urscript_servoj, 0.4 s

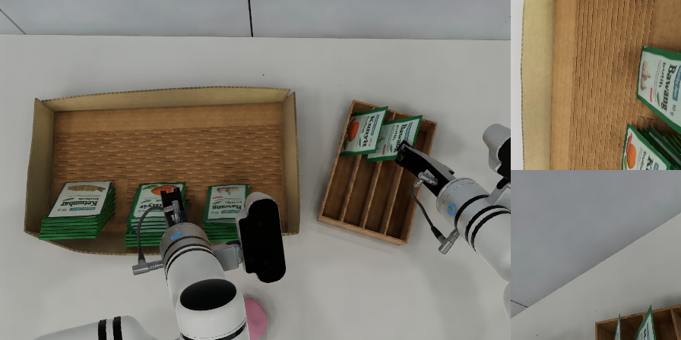R joints 24 110 -94 -75 -145 -49 216, 502 -191 107, 63 25 -73, -25 -83 -50, 2. L joints -65 -108 142 76 148 91 -181, 413 140 116, 44 29 -85, -86 -12 -49, 7. Camera 306 -3 863, 21 3 -98, 2 -100 -3
servoj([0.4205, 1.9145, -1.6446, -1.3110, -2.5318, -0.8566, 3.7686]) # right
rq_move(248) # right
servoj([-1.1399, -1.8774, 2.4793, 1.3349, 2.5902, 1.5850, -3.1554]) # left
rq_move(223) # left

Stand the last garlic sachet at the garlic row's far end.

servoj([0.4340, 1.7408, -1.6091, -1.5980, -2.4493, -1.1263, 3.7761]) # right
rq_move(255) # right
servoj([-1.0353, -1.7953, 2.1181, 1.6421, 2.5396, 1.7740, -3.6266]) # left
rq_move(175) # left
